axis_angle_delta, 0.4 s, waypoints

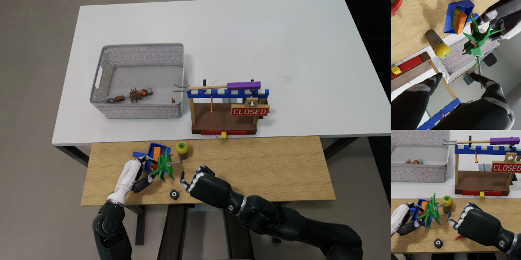R 359 22 167, 74 44 -50, -9 81 58, 39, tips 2 86 168, 2 142 186, -10 96 122, -27 101 119, -48 106 117. L 412 134 94, 32 -81 -49, 93 17 33, 15, tips -4 107 162, -3 144 171, 7 109 114, 24 112 115, 42 111 114. Camera 146 -12 862, 45 2 -89, -4 -100 -4

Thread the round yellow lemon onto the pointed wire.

right position: 2.0 -1.8 -1.8; rotation: 0.11 0.94 -0.31 17.7; gripper: 5.4; thumb: 0.0 -0.2 0.1; index: 0.0 0.4 0.0; ring: 0.0 0.0 0.0
left position: 0.1 -0.2 0.2; rotation: -0.01 -0.62 -0.79 0.6; gripper: 0.0; thumb: 0.0 -0.1 0.0; index: 0.0 -0.1 0.0
